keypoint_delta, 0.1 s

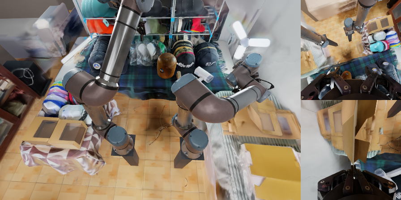R 655 813 670, 41 87 29, -91 38 15, 3. L -100 486 702, -1 100 0, -92 -1 39, 88. Camera 1073, -2 85 53, 100 3 0

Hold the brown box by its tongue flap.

R507409497437524511443510510 L500500500
